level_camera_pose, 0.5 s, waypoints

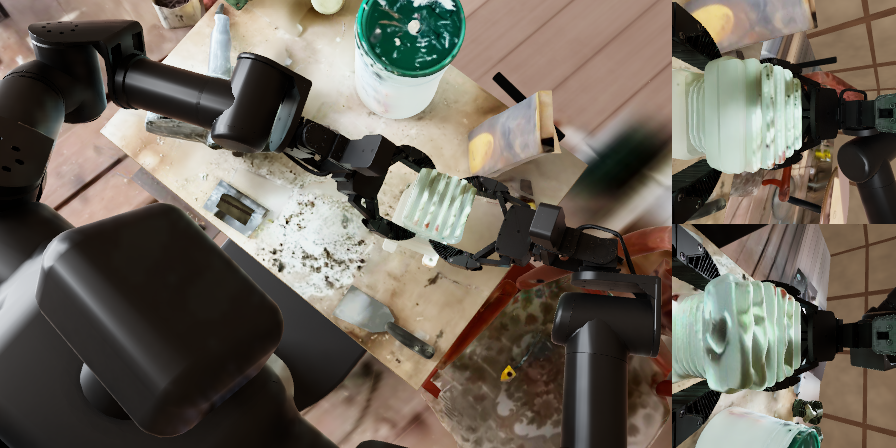R 172 818 126, -83 45 34, 38 0 92, 96. L 148 819 136, 81 48 -34, -39 0 -92, 96. Camera 1017, 0 99 13, 100 0 0
R543705282417545534538500592096 L537705284581548466461500408096

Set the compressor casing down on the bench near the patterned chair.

R558701285423543547551497586055 L552700288578545456449503414055
